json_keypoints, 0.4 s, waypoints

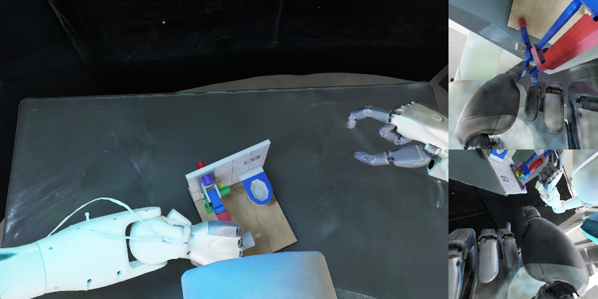R 424 -214 340, 4 78 -63, -97 -13 -22, 45, tips -47 -68 201, -42 -121 200, -20 -77 98, -1 -80 91, 17 -86 81. L 232 8 160, -4 -42 -91, 8 -91 42, 11, tips -41 88 191, -41 106 191, -20 75 101, 1 78 94, 18 84 83. Camera 176 51 1037, 33 -2 -94, -6 -100 0
{"right": {"points": [419.8, -307.1, 415.4, 456.1, -209.5, 347.3, 392.8, -217.9, 333.1], "thumb": [-46.7, -68.0, 200.8], "index": [-42.3, -121.0, 199.8], "middle": [-20.4, -77.1, 98.0], "ring": [-0.7, -80.1, 91.2], "little": [16.9, -86.3, 80.9]}, "left": {"points": [236.5, 58.4, 268.8, 232.9, -5.9, 166.4, 230.5, 21.7, 153.7], "thumb": [-41.0, 88.1, 191.3], "index": [-41.0, 106.3, 191.5], "middle": [-20.3, 75.3, 100.7], "ring": [0.6, 77.6, 94.5], "little": [18.3, 83.7, 82.6]}}

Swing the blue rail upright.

{"right": {"points": [419.9, -307.2, 415.4, 457.4, -209.4, 347.6, 391.6, -218.2, 332.8], "thumb": [-46.6, -68.2, 200.8], "index": [-42.2, -120.8, 199.7], "middle": [-20.3, -76.9, 98.2], "ring": [-0.6, -80.0, 91.3]}, "left": {"points": [279.5, 89.1, 364.1, 277.0, 14.4, 269.7, 268.4, 29.7, 260.0], "ring": [0.5, 77.7, 94.3]}}
